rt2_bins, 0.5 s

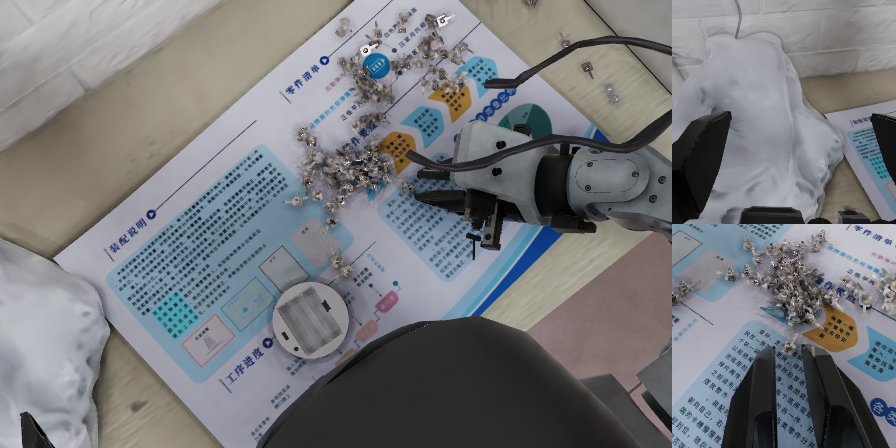R 203 -153 27, 60 55 -58, 67 -74 -1, 13. L 220 225 173, 93 -20 -32, -21 -98 0, 82. Camera 115 13 717, 15 -12 -98, -60 -80 0

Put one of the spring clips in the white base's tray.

0 134 132 121 128 128 128 216 128 128 128 128 128 128 0
